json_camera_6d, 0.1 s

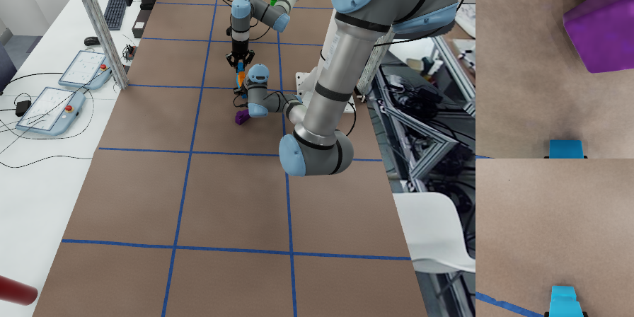R 11 -433 1404, -1 57 82, 96 -22 16, 32. L 35 -318 1397, -15 1 99, -96 22 -15, 32. Camera 993, 1 -57 -82
{"right": {"position": [0.011, -0.433, 1.404], "rotation": [-0.269, -0.794, 0.546, 0.963, -0.216, 0.159], "gripper": 0.032}, "left": {"position": [0.035, -0.318, 1.397], "rotation": [0.216, 0.976, 0.025, -0.964, 0.217, -0.151], "gripper": 0.032}}

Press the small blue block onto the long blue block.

{"right": {"position": [0.011, -0.431, 1.408], "rotation": [-0.270, -0.793, 0.546, 0.963, -0.217, 0.160], "gripper": 0.000}, "left": {"position": [0.035, -0.318, 1.396], "rotation": [0.215, 0.976, 0.025, -0.965, 0.216, -0.151], "gripper": 0.000}}
